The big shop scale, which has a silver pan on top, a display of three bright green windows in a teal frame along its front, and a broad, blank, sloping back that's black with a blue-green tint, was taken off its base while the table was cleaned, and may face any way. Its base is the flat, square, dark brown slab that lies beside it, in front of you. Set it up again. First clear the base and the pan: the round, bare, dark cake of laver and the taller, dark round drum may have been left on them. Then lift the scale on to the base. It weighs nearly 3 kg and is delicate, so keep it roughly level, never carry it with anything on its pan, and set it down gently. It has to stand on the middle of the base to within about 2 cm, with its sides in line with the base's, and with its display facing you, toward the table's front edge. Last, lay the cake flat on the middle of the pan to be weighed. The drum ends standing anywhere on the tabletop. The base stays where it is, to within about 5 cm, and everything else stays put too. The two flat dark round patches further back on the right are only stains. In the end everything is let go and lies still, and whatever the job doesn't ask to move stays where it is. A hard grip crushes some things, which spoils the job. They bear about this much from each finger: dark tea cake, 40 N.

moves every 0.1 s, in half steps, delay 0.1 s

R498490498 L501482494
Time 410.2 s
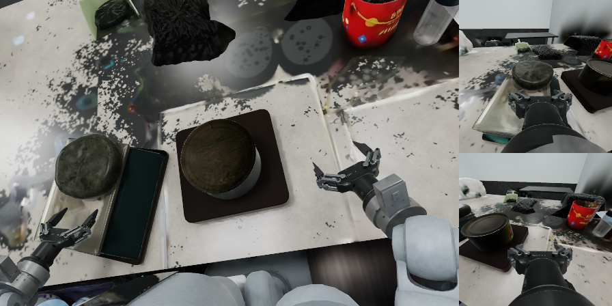C567 R521672311466557574591500542102e538631166 L353672285508558581600497492102e377622138

R497480495500498500500 L504462488
R482476497497488493500e553472510 L522450491502510500500e470448482
R469480502495478489500e585464526 L539446496502518500500e448436482
R461484504494470485500 L550462505500524502500
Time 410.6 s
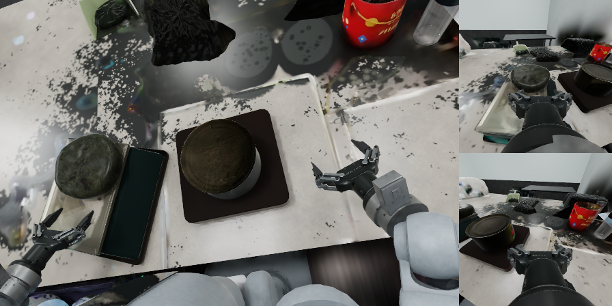C567 R518668311463559572589499546102e543628168 L356664283512558581599496488102e374617136

R461490504494468485500 L562470515502528500500
R462490511496466485500 L562482519502530498500e427472518
R466494511494466485500e602456579 L560488521504530499500e416468524
R470498512494468485500e602444588 L554500518502528500500
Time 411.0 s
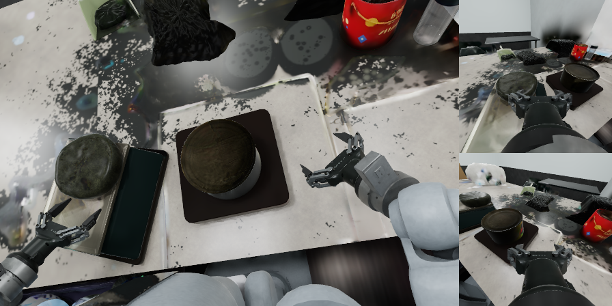C567 R510666312454566559575493566102e561623179 L369658286528556578595497468102e360611138

R471502508492468483500 L552502518500528498500
R473504506492468485500 L551500522502530498500
R472500510494468485500 L547502521502528498500e420482553
R474500510494468485500e565426608 L548504519502528498500e419476557
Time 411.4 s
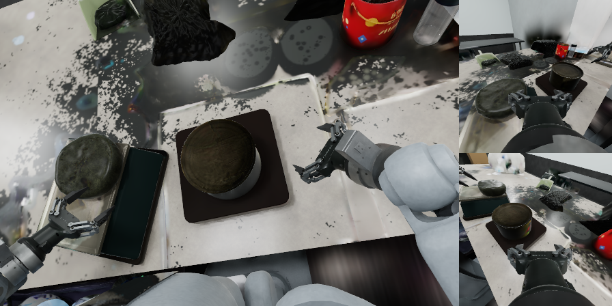C567 R504666313449574545557490581102e579613198 L380658290545555571585497448102e345609147

R472500510494466485500e560412616 L546506517500528500500
R477506509492466483500 L546504519500528500500
R475504508492468485500 L548500519502530498500
R474502510494468485500 L548502519502530498500
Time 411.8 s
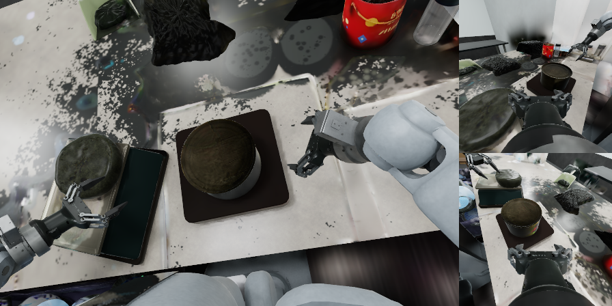C567 R498666315448581528535490593102e589597221 L391658294559553560572497431102e330606160

R476502511494468485500 L545504521502528500500
R476502513494468483500 L547504521502528500500
R476504513494468483500 L550504519502528498500
R476506511494468483500 L549508521502528498500
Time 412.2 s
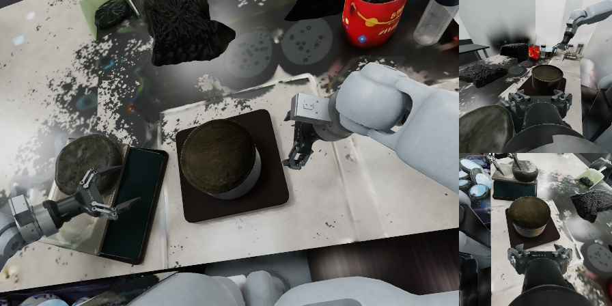C567 R491666316452587513512492599102e589577246 L402658298572552547556498417102e317598181

R474508510494468483500 L549512523500528500500
R468506512494468485500 L547518521500526502500
R480506509495482491500 L523520511499516504500
R482506510495482489500 L529528508499518504500
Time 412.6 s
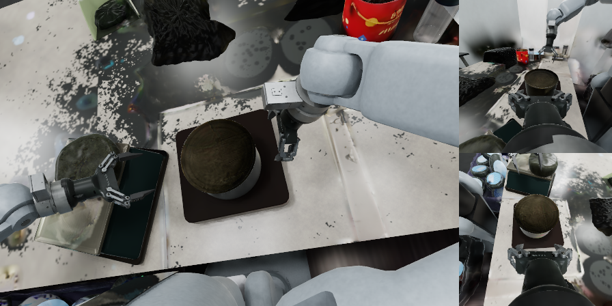C567 R485667318459591500489496599102e579560268 L413658302580549533539499408102e309571215

R487504504497486493500 L525516512500512500500
R480502509499488494500 L526516514502512502500
R481508503497490493500 L529524512500510500500
R477506505499488496500 L530522514500510500500
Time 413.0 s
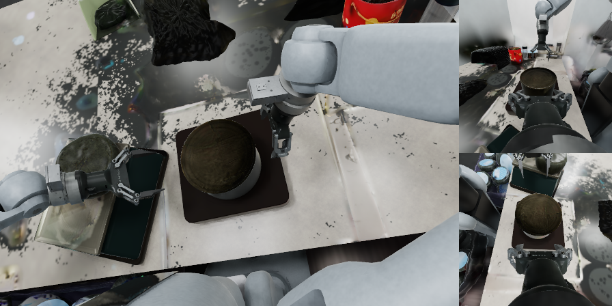C567 R482668319465593494480499598102e573555276 L419662304583550525530499404102e312563233

R483506504499490496500 L522520513500508500500
R492504503498494498500e477484521 L511510510
R492504503 L505510507
R495506503 L507512505
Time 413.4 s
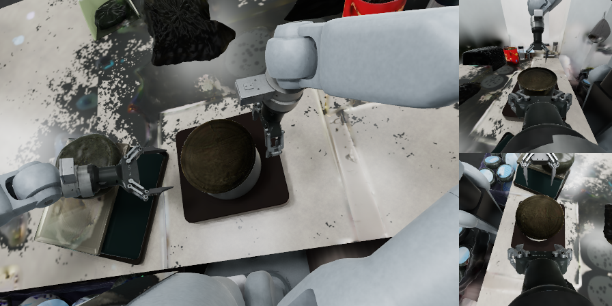C567 R479668320467594491474501597102e567553282 L423666305584550521525499403102e315562243

R493506503 L510512503
R494506501 L507512505
R494506501 L507510505
R494506501 L505510505
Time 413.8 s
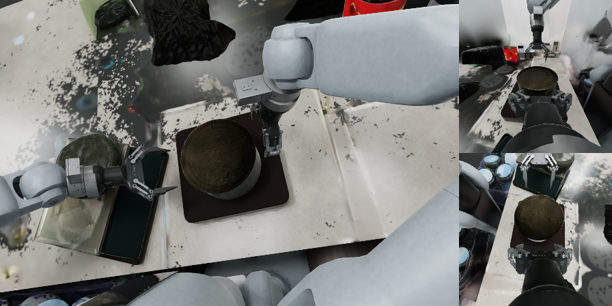C567 R478669320467594491474500597102e566552283 L425668306584550521525499403102e317563246

R494504501 L505510505
R496504501 L503508505
L502502502
L502500502
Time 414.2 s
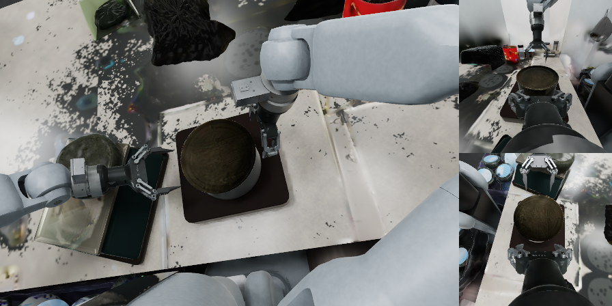C567 R477670320467594491474500597102e565553285 L426670306584550521525499403102e317564249

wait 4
R500520500 L502520502
R500540500 L502540502
R499556496 L504556503
R497562495 L509562505
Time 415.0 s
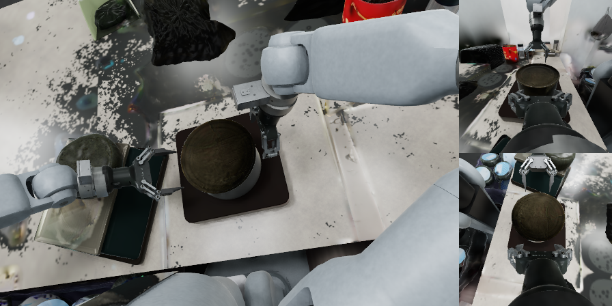C567 R476675321467594491475500597102e564555287 L427675307584550521525499403102e319567253

R489554492 L515554506
R481542491 L519542509
R481522493 L517520509
R487506494 L511506506
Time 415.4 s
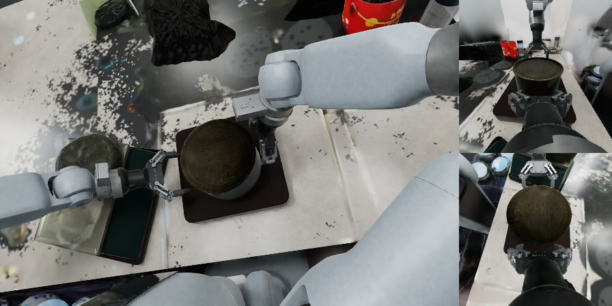C567 R474684320467594491475500597102e561559292 L430684308584550521525499403102e322572260

R490500499 L507500505
R490500497 L508498503
R493498495 L508496499
R493498493 L508494499
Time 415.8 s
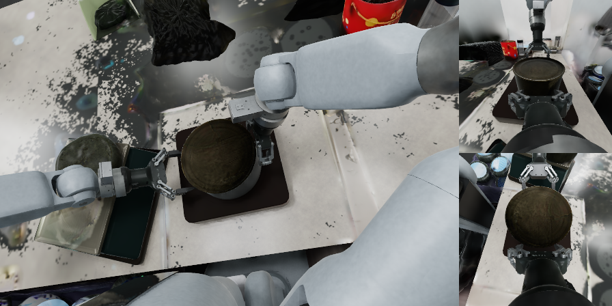C567 R472685319467594491475500597102e559559293 L432685309584550522525500403102e323573261

R491496493500498502500 L510490499502500498500
R487494490 L514488500
R483492490499496506500 L518482499501502494500
R479488489499496506500 L520478499501502494500
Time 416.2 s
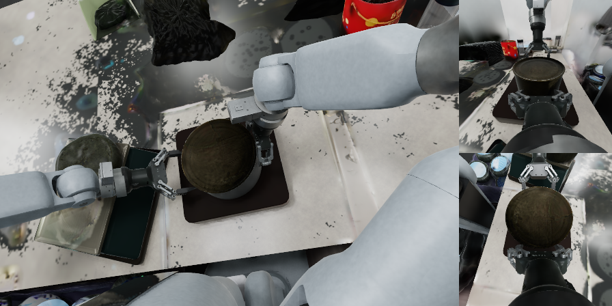C567 R471685319467594491475500597103e559559293 L432685309583550522526500403102e323573261

R479478489497496506500 L522466501503504494500
R479466489497496506500 L526454500503504494500
R495456493499496506500 L540444504503502492500
R509452493501498506500 L554440504503502492500
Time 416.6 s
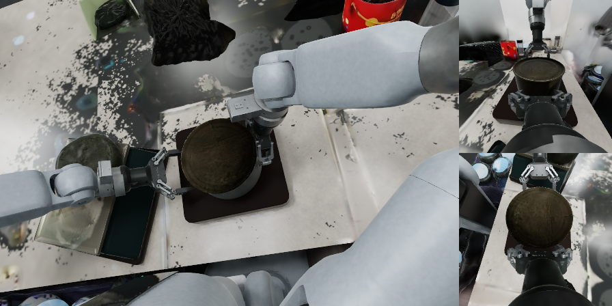C567 R472683319468594490474501597103e560558292 L433683309583551521525500403102e323572261

R531464494501498506500 L574448505503502492500
R545472496499496506500 L590456507503502492500
R525480494497496506500 L568464504503502494500
R523484495499498508500 L566468506503504494500
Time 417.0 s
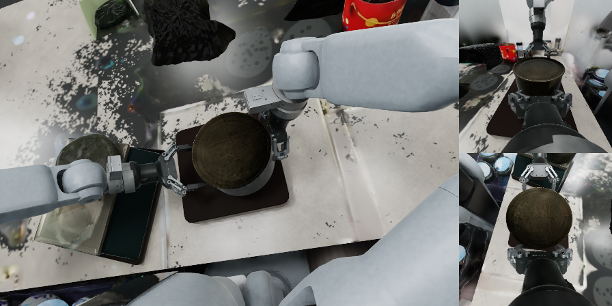C567 R482678320468594491474501597103e567556284 L443678310584550522526500403102e326571265

R539488496499498508500 L582472508503504492500
R539490496499498506500 L582470508503502492500
R537488497499496506500 L582470508503502492500
R545488498499496506500 L590470509503502492500
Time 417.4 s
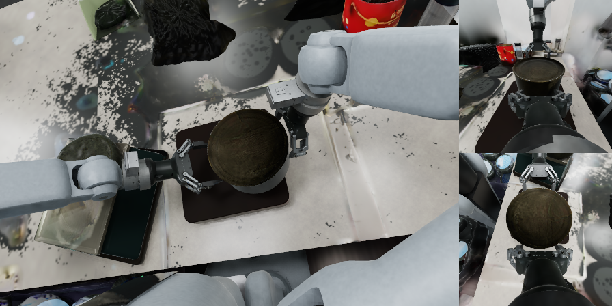C567 R493678321467594491474500597103e573558277 L454678311584551522525499403102e332573272

R537490497499498506500 L582472508503502492500
R536488499499498506500 L579470509505502493500
R542488500499498508500 L587470511505502495500e556500546
R536490499499498508500 L581470510503504494500e556494545
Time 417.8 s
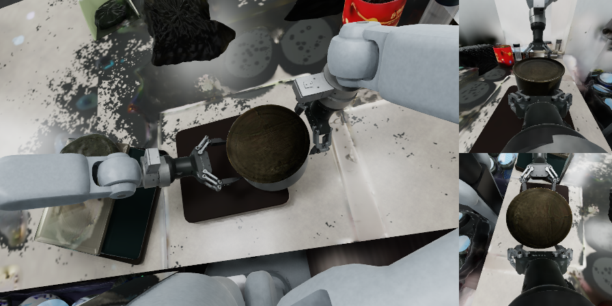C567 R506678322468594491474501597103e578559270 L467678312583550522526499403102e339576279

R536490499499498506500 L581470512503504492500
R542488502499498506500 L587470513505502493500
R534490501499498506500e521522467 L581470510505502493500
R536490501499498506500e519524466 L581470510503502492500
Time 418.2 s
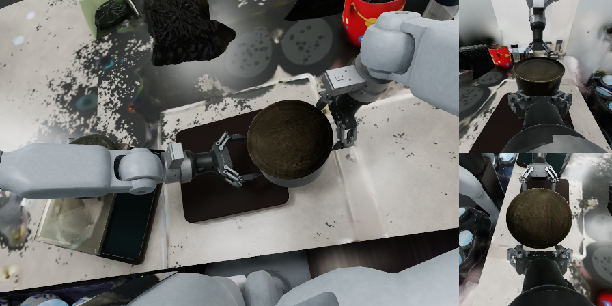C567 R519678324468594490474501597103e582562264 L480678314583551522526500403102e350577287

R542490502501498508500 L587470511503502492500e566498534
R536490503501498508500 L581470510503502492500e562494531
R534490505501498508500 L579468511503502492500
R542490506501498506500 L589468513503502492500
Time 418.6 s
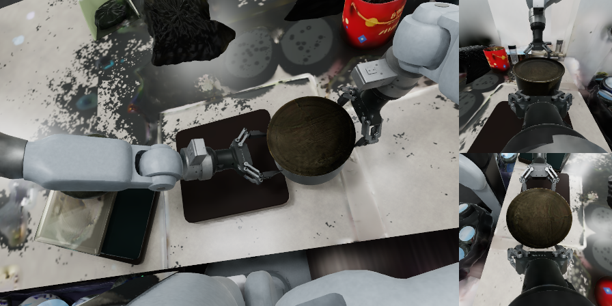C567 R531678325467594490474501597103e585567258 L492678315583551522525499403102e361578293

R538490503 L583468510503502492500
R536492505501498506500 L581468510503502492500
R543494508501498506500 L589470511503500492500
R536494505501498506500 L581470510503500492500
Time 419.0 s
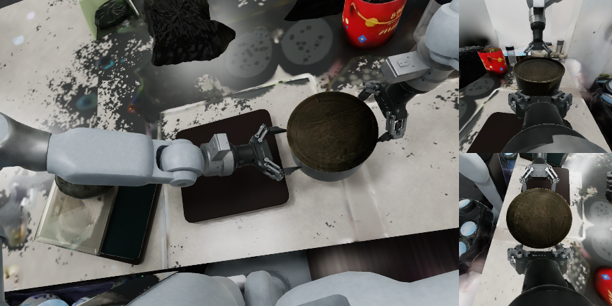C567 R544678327467594491474501597103e586569255 L505678316583551522526499403102e371581296

R534506505 L577482509503502492500
R537520507501498506500 L583494510503502492500
R520516503 L566490506501502492500
R506524503 L552500503501502492500e526536502
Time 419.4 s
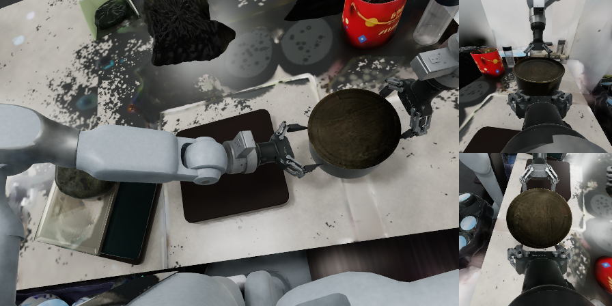C567 R555681328467594491474500597103e586570255 L515681318583551522526500403102e380585299

R501540504501498506500 L548518505503502492500e530546500
R496548499 L542526500501502492500
R484544498499498506500 L535522499501502492500
R478536501499498506500 L527512498501502494500
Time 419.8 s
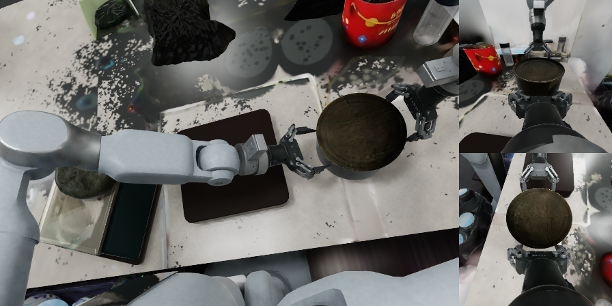C567 R560689329467594491474500597103e585569260 L521689318584550522525500403102e385593299

R474530500499498506500 L523506493503502494500
R474522500499498506500 L523498493503502492500
R472514500501496506500 L523494493501504492500
R475506502501498506500 L519494497501502494500
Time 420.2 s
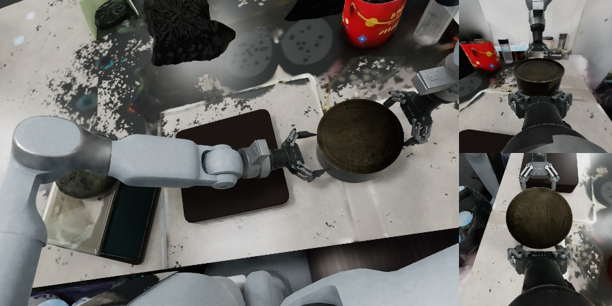C567 R561697328467594490474501597103e582570266 L521696318584550522525500403102e388598298

R480506499 L515498496501502496500
R500500500500500500500 L500500500500500500500
R500500500 L500500500
L506492501
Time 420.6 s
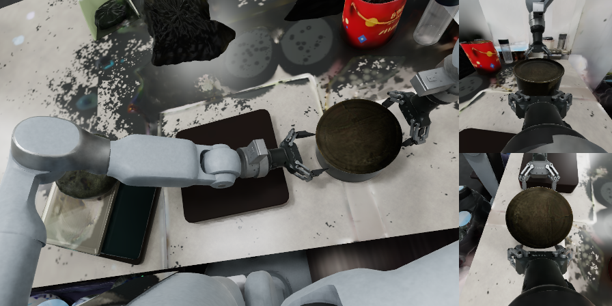C567 R560698329467594491474500597103e582570267 L520696318584550522525500403102e387598298

L504492501
L504492501
L504494501
L504494501
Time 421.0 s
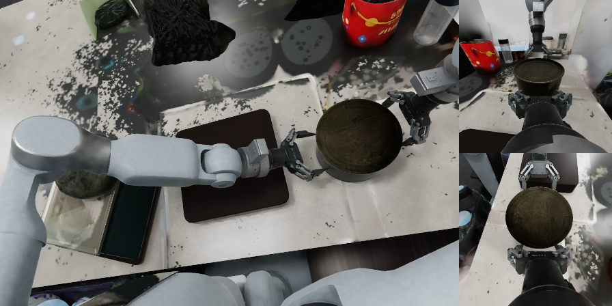C567 R560698329467594491474500597103e582570267 L521696318584550522525500403102e387598298

R506500501 L496494497
R512498504 L490494497
R521496505 L482494495
R524496503 L477496495
R520478505 L480478497
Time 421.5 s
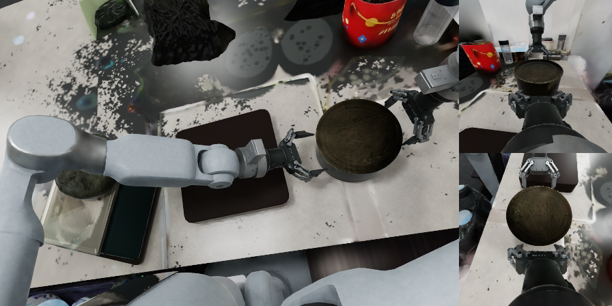C567 R562697329467594491474500596103e582570266 L519694318584549522525500403102e385596298

R514460504 L486462496
R511432508 L488432496
R510414503 L485416494
R495398507503502505500 L477400493500500502500
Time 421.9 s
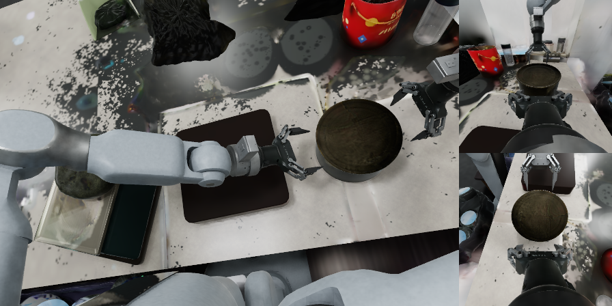C567 R565690329467594489474502596103e583569263 L516687318584550522525500403102e381591298

R481392507503504507500 L467396489499500506500
R447408504503504507500 L443404486499500508500
R417424502503504507500 L423416485499500508500e414434467
R412456495503502505500 L421452485497500508500e416462466
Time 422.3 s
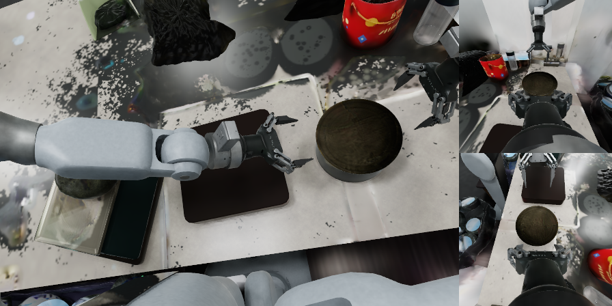C567 R559668330464593491477501597103e587570252 L507664317581554523526501404102e369573296

R420480494503500505500 L430474484497500506500
R423492491 L429486486497500506500
R451494493499500504500 L451492491
R450494495 L451500491499500506500
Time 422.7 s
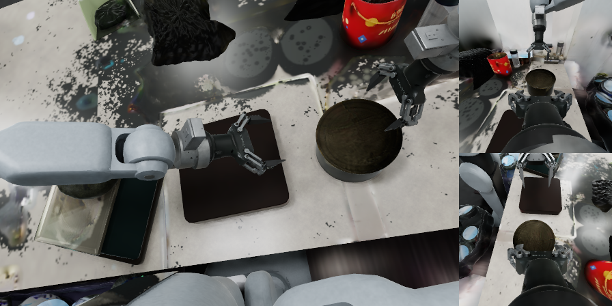C567 R545665329462592493478499598103e588571249 L493658315579557522527501404102e356566289

R438498495502504502500 L437504489499500508500
R425498489501502504500 L424504495499498508500
R449500491e495482507 L451504493
R451500493499500504500e494476513 L449502493497498506500e462496470
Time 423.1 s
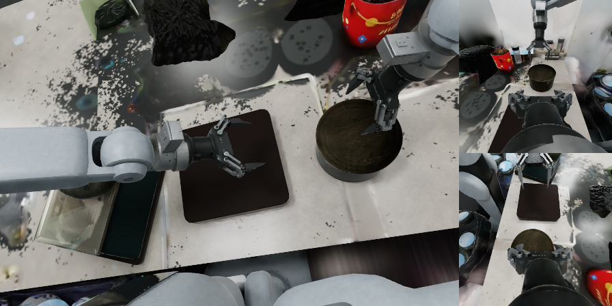C567 R532664327460591494481498598103e588570250 L481658314576560523527502404102e347562283

R441500491 L435502491497500508500
R429500488500502502500 L426500493497498508500
R451500489 L451504493
R451500491499500504500 L451504493499500506500
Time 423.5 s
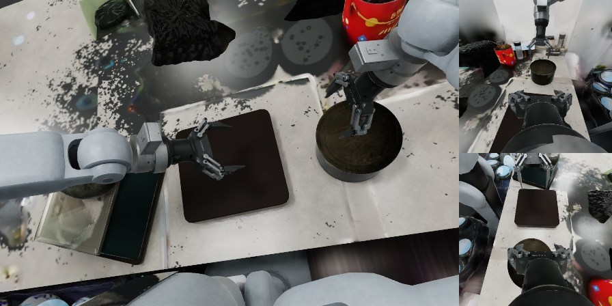C567 R521664326458591495482497598103e586566253 L469658313573564522528501404102e339559276

R438502493499502504500 L435504491499500508500
R429502488499502504500 L424502495497498508500
R453502489 L451502493
R453502489500500502500 L450502495499498506500
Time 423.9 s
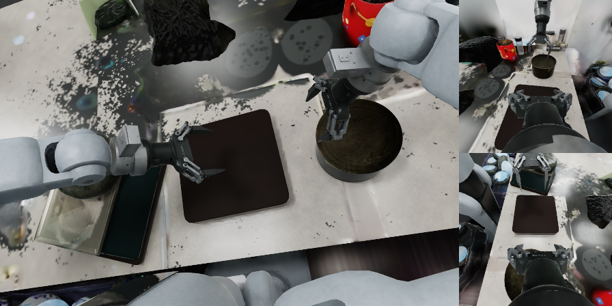C567 R509664325455589496484496599103e585563257 L457658312570568522528501404102e332557268

R439500491499502504500 L437504491499498508500
R427500485499502504500 L424502493497496508500e456502441
R453502489 L451502493497498506500e470506459
R451502489500500502500 L452502495499498506500
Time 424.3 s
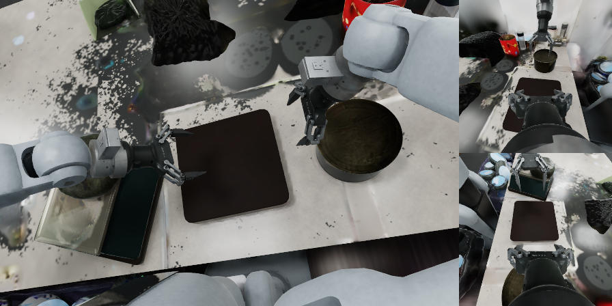C567 R497664324453588497487496599103e582561261 L445658311567571522530502405102e325556259

R438502493499502504500 L437502491497500508500
R427502485499502504500 L424502493497498508500
R453502489 L450502499
R451500489498500502500 L450502497499498506500
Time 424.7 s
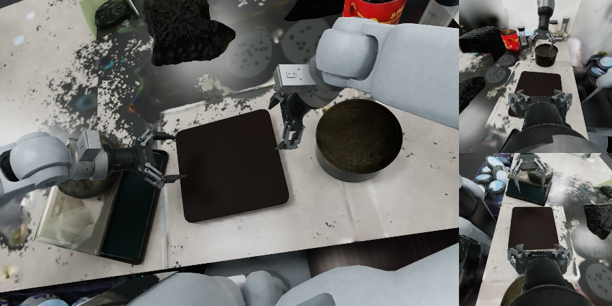C567 R485664323451587499489495599103e579558267 L433658310563574522530503405102e320555249

R438500493499502504500 L434502494497498508500
R429502488499500504500e478502537 L426502495497496508500
R453504487e488506525 L450502499499496506500
R451502489499502504500 L450502497499498506500
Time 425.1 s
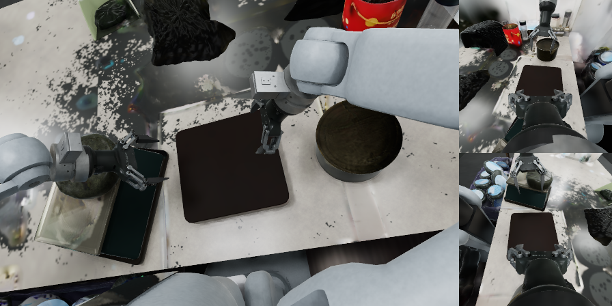C567 R474664322449586499490495599103e575557274 L421659309559578522531503405102e316556240

R438500493 L436502493497498508500
R427500485499502504500 L426502495497496508500
R451500491 L450500499
R453502487500500502500 L448502498497498504500
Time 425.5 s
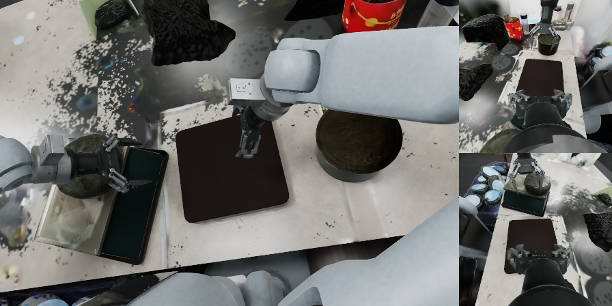C567 R462663321447585501493495600103e570557280 L409658308555581521531504405102e313557231

R438502493499502504500 L434502494497498508500
R427502485499500504500 L423502499499496508500
R453502489 L452500499
R453500489499500504500 L450502499497496506500
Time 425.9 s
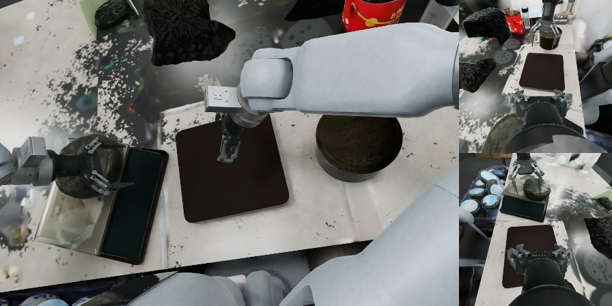C567 R451663320445583502495494600103e565557287 L398658307551583521531504405102e311560224

R438500493499504504500 L434502494497496508500e495508463
R429502490499502504500e445490545 L424502497499496508500
R451502489e457486530 L450502497
R454504493500502502500 L452502497497498504500
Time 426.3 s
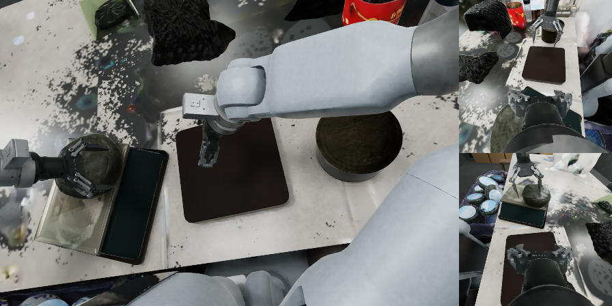C567 R438663318443582503497494600103e556557294 L385659306547586520532505406102e310563216

R440500497 L436502495497498506500
R428500492502502502500 L424502497499496506500
R452500495 L450502497
R452500493499500504500 L452502499497496504500e499516480
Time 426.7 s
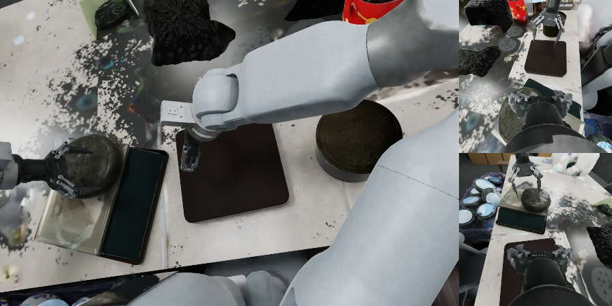C567 R427663317441581505499493600103e547557301 L373659305543588520533505406102e309569209

R438500497499502504500e445496528 L436502495497498506500e499526478
R426500493499502504500e433494533 L426502497499496506500
R452500497 L454502497
R452500497502502502500 L458500500500498502500e501504492
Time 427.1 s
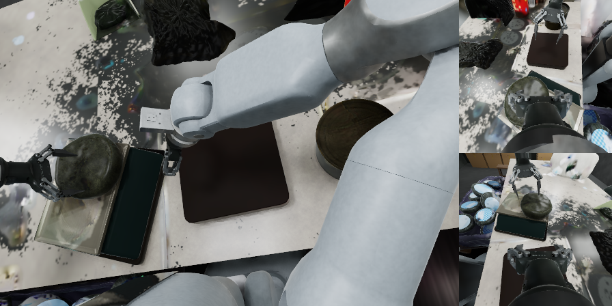C567 R415663315440580505500494600103e537557306 L360659304539590519534506406102e308575204

R438500497501504504500 L438500495499498504500e505430497
R427500489 L418502494497496508500e507430495
R452500497e451498515 L444506494497498506500
R452500499500502502500e452498513 L448504495497498504500
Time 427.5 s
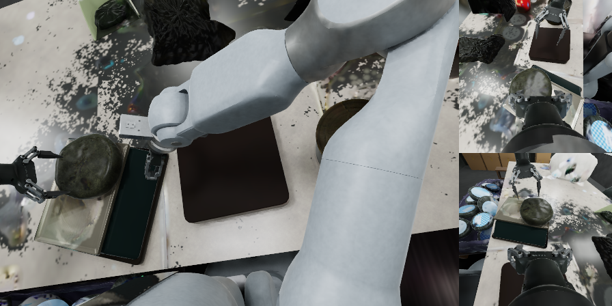C567 R403664314438578506502493600103e528559310 L349659304536591519534507406102e309569203

R439500501502504502500 L436506493497498504500
R426500493499502504500 L422504495497496506500
R450500495 L448504497
R456504500500502502500 L454508497499498504500
